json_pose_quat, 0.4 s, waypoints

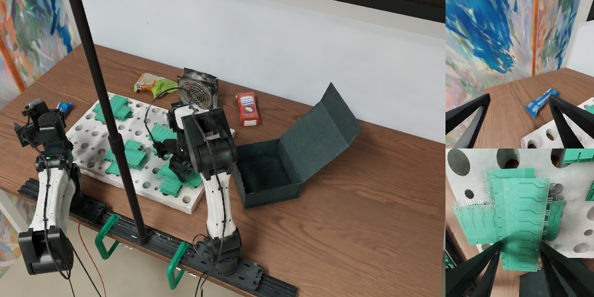R 222 -23 69, -5 4 -100, 100 -3 -5, 59. L 121 445 207, 36 93 -6, 93 -36 -6, 91. Camera -445 -429 1050, 61 26 -75, 40 -92 1
{"right": {"position": [0.222, -0.023, 0.069], "rotation": [0.030, -0.716, -0.697, 0.005], "gripper": 0.059}, "left": {"position": [0.121, 0.445, 0.207], "rotation": [0.405, -0.614, -0.394, -0.552], "gripper": 0.091}}

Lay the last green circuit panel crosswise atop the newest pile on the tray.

{"right": {"position": [0.213, -0.012, 0.071], "rotation": [0.058, -0.706, -0.706, 0.002], "gripper": 0.048}, "left": {"rotation": [0.405, -0.613, -0.394, -0.552]}}
